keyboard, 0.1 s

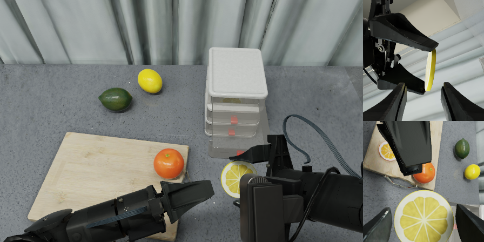R 90 416 217, -55 66 50, -5 -63 78, 57. L 32 423 204, 95 -12 28, -3 87 49, 31. Camera 653, 0 78 62, 100 0 0

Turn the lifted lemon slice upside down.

R> x4 L> i1
